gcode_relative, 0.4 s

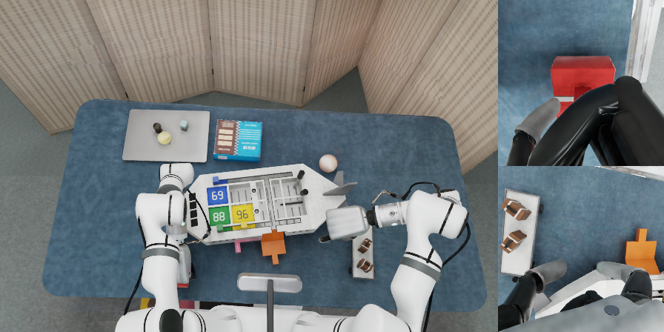R 261 -199 199, -18 6 -98, -15 98 9, 33, tips 3 96 124, -8 127 146, -14 80 85, -30 80 74, -46 82 67. L 174 254 102, 1 16 -99, -100 8 0, 42, tips 9 91 129, 27 128 146, 22 86 74, 40 82 70, 57 84 61. Camera -16 50 1337, 40 0 -92, 3 -100 1

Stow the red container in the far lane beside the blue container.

T1 G91 G1 X0.0 Y0.0 Z0.0 A0.0 B0.0 C0.0 S40.0
T2 G91 G1 X-1.0 Y0.7 Z-11.7 A0.3 B0.0 C0.3 S0.0
T2 M100 (thumb) -2.1 7.2 -10.1
T2 M100 (index) 0.0 -13.7 -4.1
